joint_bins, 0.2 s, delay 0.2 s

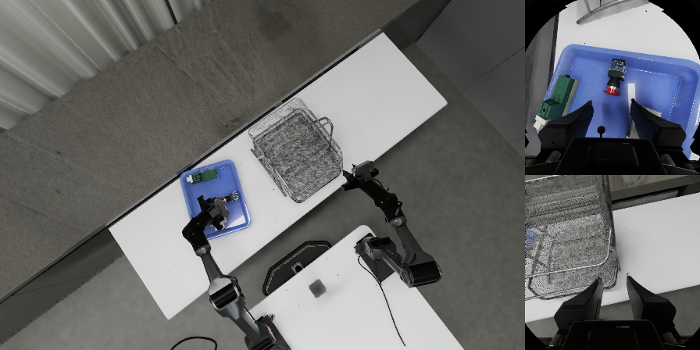R joints -23 69 -36 38 22 -42, 307 -374 154, 71 -7 -70, -16 -98 -7, 39. L joints -5 136 -112 -33 60 105, 516 142 65, 21 -48 -85, -96 5 -27, 61. Camera 320 49 1340, 15 -11 -98, -59 -81 0

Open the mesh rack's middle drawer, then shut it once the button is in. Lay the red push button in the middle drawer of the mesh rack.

128 128 128 128 128 128 98 128 136 119 128 130 130 153
